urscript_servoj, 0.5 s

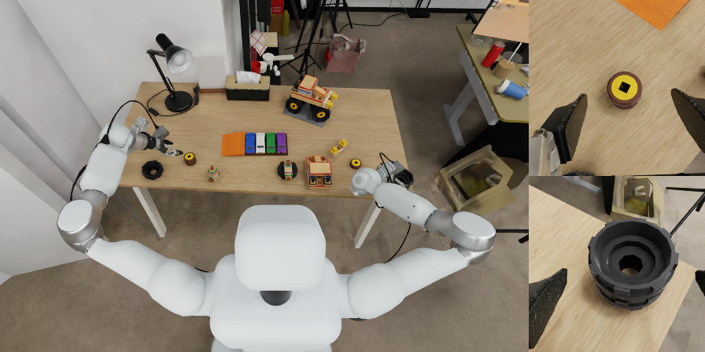R joints 31 24 -82 102 124 20 81, 548 -523 85, 42 -67 -61, -85 -53 -1, 100. L joints -36 -27 73 -61 -56 28 56, 644 417 137, 44 -41 -80, -69 -73 0, 67. Camera -171 20 1177, 55 2 -84, 2 -100 -1
servoj([0.5379, 0.4185, -1.4391, 1.7782, 2.1673, 0.3498, 1.4093]) # right
rq_move(2) # right
servoj([-0.6221, -0.4711, 1.2784, -1.0686, -0.9806, 0.4914, 0.9756]) # left
rq_move(85) # left

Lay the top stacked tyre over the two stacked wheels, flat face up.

servoj([0.4740, 0.4442, -1.4536, 1.6458, 2.1856, 0.3510, 1.2884]) # right
rq_move(1) # right
rq_move(83) # left
